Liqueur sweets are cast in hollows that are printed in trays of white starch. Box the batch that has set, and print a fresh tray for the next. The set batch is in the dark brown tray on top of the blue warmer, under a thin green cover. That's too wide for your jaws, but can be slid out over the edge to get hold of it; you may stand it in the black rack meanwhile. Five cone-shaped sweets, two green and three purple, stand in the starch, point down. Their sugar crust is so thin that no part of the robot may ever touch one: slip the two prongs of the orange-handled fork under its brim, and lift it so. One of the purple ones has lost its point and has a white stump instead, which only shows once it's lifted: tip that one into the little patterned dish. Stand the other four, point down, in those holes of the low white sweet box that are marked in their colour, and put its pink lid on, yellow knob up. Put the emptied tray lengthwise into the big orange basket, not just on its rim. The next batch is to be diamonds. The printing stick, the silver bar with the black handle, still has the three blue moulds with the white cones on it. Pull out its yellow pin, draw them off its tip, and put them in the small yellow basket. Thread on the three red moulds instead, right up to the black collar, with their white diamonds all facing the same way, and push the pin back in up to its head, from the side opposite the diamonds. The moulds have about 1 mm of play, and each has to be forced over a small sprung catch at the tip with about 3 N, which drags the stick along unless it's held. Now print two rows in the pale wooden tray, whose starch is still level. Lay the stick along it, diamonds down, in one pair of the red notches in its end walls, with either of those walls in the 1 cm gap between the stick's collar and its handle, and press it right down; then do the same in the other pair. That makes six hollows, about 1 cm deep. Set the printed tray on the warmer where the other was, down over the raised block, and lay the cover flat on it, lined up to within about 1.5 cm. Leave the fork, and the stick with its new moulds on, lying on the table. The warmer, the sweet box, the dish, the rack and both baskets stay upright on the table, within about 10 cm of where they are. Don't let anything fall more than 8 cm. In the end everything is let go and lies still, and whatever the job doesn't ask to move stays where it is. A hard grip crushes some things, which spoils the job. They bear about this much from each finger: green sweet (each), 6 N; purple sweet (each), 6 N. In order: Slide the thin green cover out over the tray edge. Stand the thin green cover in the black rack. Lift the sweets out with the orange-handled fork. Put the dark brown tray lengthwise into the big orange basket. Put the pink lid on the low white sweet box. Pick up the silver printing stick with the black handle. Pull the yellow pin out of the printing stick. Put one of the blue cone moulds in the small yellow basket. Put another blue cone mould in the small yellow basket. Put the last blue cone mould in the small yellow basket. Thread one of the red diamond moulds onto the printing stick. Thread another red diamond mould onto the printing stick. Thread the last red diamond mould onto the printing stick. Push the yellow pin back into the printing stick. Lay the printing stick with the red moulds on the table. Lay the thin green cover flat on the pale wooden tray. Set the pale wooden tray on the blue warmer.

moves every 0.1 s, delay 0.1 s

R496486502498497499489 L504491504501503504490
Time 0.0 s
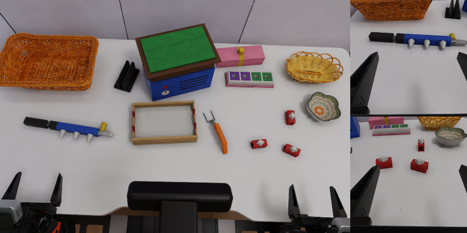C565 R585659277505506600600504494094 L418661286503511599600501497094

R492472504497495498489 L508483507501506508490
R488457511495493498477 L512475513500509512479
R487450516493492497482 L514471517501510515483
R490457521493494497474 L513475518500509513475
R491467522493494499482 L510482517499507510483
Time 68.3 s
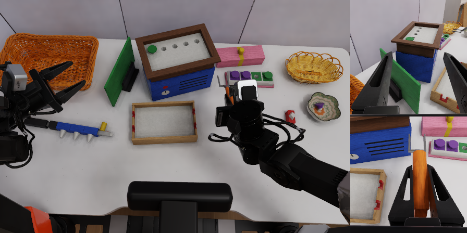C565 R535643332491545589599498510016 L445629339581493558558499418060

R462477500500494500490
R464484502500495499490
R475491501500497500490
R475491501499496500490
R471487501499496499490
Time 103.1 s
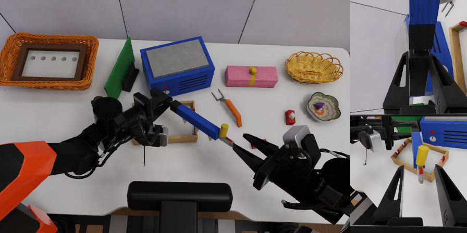C565 R534625295433530568575526561035 L499648330574526561501592460022

hold
R497507506499499501500
R495513511497498502500
R491515517497500501500
R486513518
R482512516
R483512515
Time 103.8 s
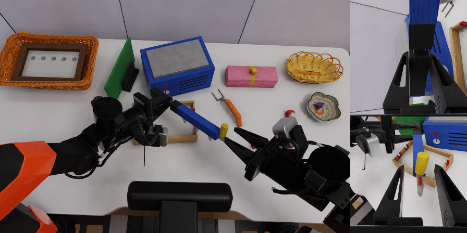C565 R529628300431528566572529563035 L499648330574526561501592460022

R489509509
R495506504
R498503501499500499465
R499501501500500500465
R500500501500500500479
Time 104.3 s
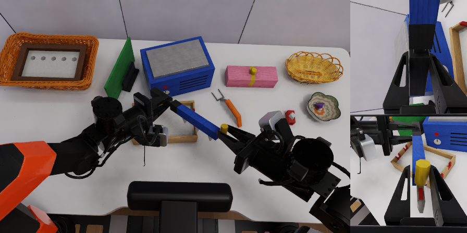C565 R526631303431530566572529563018 L499648330574526561501592460022

R500501501500500500486
R500501501500500500486
R500501500500500500486
R500495503
R500489506
R500482509
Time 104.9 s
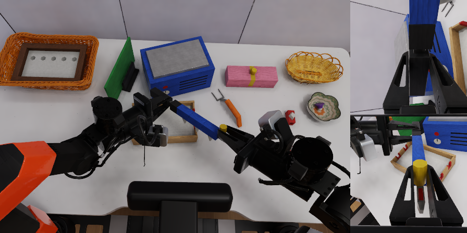C565 R526630303431531565572529563014 L499648330574526562501592460022

R500478510
R500485507
R501495503
R504500504496503499490
R508499507493507499490
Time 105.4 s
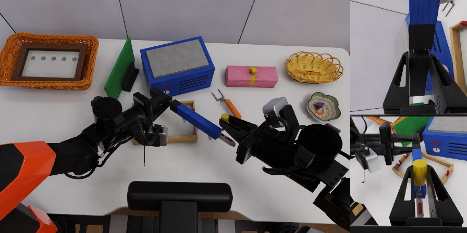C565 R526624306431530566572529562014 L499648330574526562501592460022

R512496511490511500490
R514496512488513500490
R515495513487513499490
R514495513487512499490
R515497514487513499490
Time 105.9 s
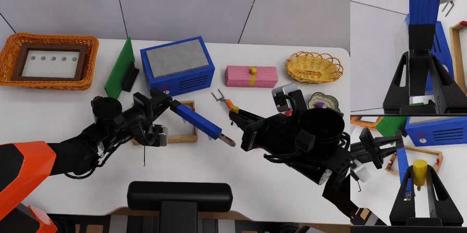C565 R532623311444544570582540540014 L499648330574526562501591460022

R515500514487513499490
R514510514487513499490
R514519514486514498490
R515527513485513498490
R515528513486513498490
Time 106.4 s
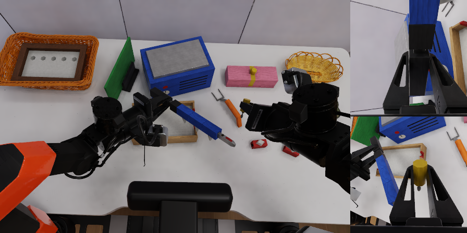C565 R540627317461561569588546510014 L499648330574526562501591460022

R516529513486513498490
R515528513486513499490
R515529513486514499490
R515529513486513499490
R515530513485513498490
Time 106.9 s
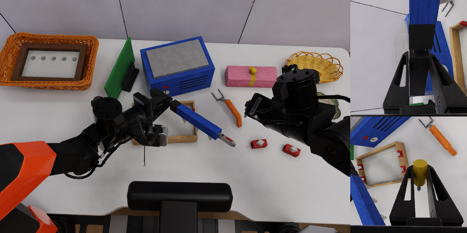C565 R547640322476576560587544479014 L499648330574526562501591460022

R515530512485513499490
R514530512485513499490
R515530512485513499490
R515530513485513499490
R515530513485513499490
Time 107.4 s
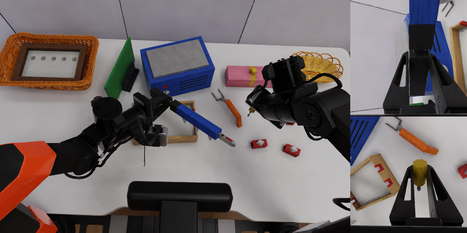C565 R554653328489589544579535449014 L499648330574526562501591460022

R515530513485513499490
R515531512485513499490
R515531512485513499490
R515531512485513499490
R515531512485513499490
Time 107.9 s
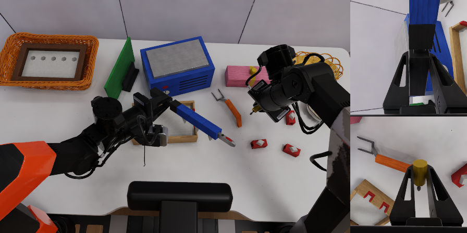C565 R562666333497597524564520426014 L499648330574526562501591460022

R514530511485513499490
R509521508490508499490
R507519506492505500490
R506517505493506500490
R508516505494506500490
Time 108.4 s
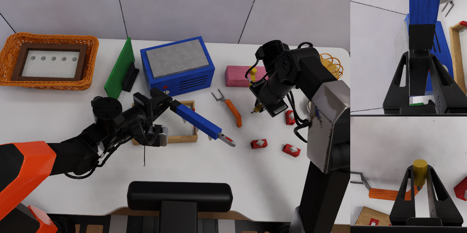C565 R566676337500600506552505415014 L499648330574526562501591460022

R505514503495504500490
R503511501497503500490
R502509501
R502508501
R501508501
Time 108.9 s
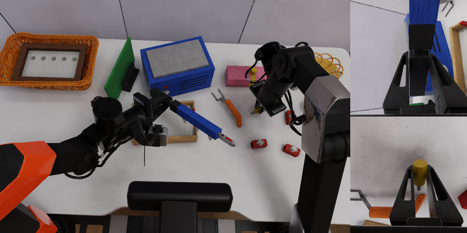C565 R568682338500600501547501412014 L499648330574526562501591460022

R501505500
R501505500
R501506500
R501505500
R501502499
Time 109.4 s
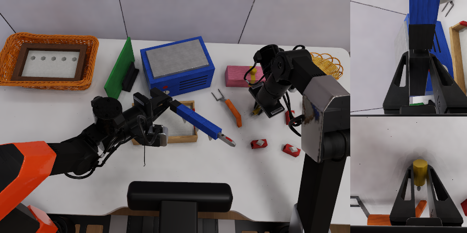C565 R568685339500600501547500412014 L499648330574526562501591460022

hold
hold
hold
hold
hold
R500500500499500500516
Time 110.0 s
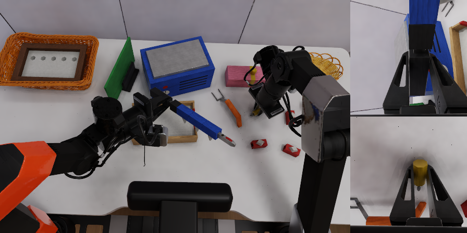C565 R568685338500600500547500412014 L499648330574526562501591460022

R500499500499500500516
R500499500500500500513
hold
hold
hold
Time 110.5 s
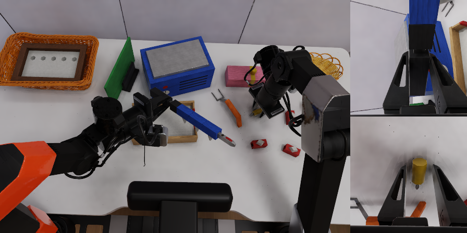C565 R568685338500600500547500412029 L499648330574526562501591460022

hold
R498488500501499500500
R496476498501497500500
R491469495504491501505
R486467492507486502505
R482467487509483503500
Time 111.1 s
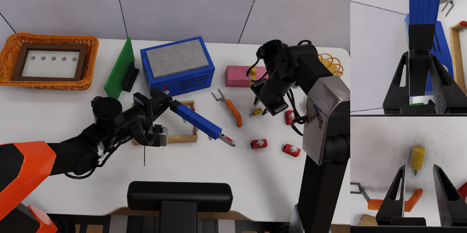C565 R567677338499600503553503415033 L499648330574526562501591460022

R482467485509482503500
R482468485510482503500
R481468486510482503500
R481468485510482502500
R482468485510482502500
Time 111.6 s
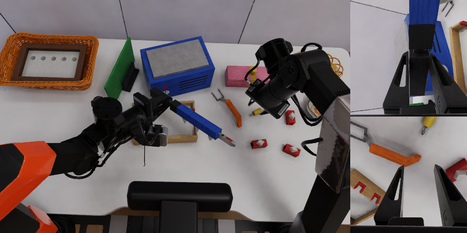C565 R558663331493599515577515438034 L499648330574526562501591460022

R481468484509482503500
R482468485509482503500
R482468485509482503500
R482469484509482503500
R482469484509482503500
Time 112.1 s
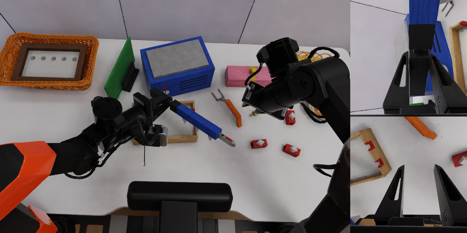C565 R550649325482595526591526468034 L499648330574526562501591460022

R482469484509482503500
R482469485509482503500
R482469485509482503500
R482470485509482503500
R482470484509482503500
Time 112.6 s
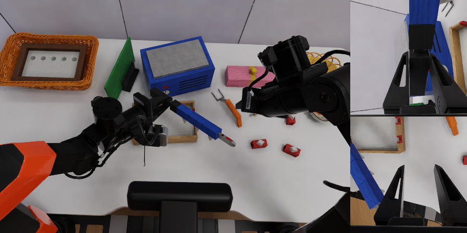C565 R541635318469590532595531503034 L499648330574526562501591460022

R482478485509482503500
R482485485509482503500
R482496485508482503500
R483502485507483502500
R490503489505490501500
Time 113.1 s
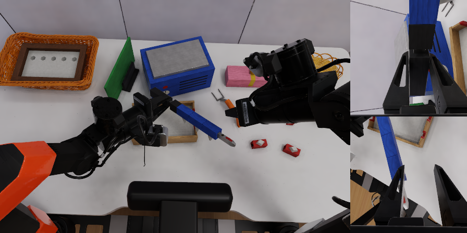C565 R532628312455583532587532538034 L499648330574526562501591460022

R492502490504492502500
R491502490505490502500
R491502490504490501500
R493502492503492501500
R495501495502496501500
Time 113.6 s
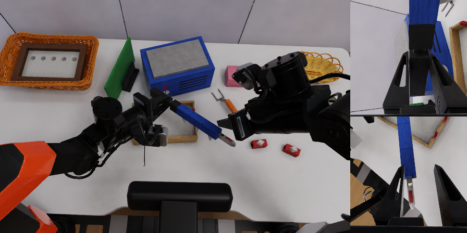C565 R527630307448580530578530554034 L499648330574526562501591460022

R495501495502496501500
R494501494503494501500
R494502494503493501500
R494502494503494501500
R496501496502497500500
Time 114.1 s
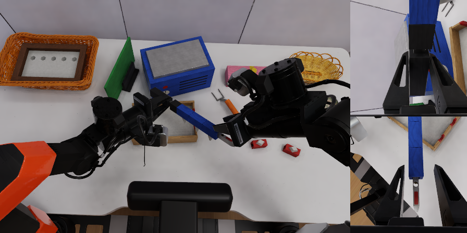C565 R525631306445578529574529561034 L499648330574526562501591460022

R498500497
hold
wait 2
R497510499
R494520500
R494523499
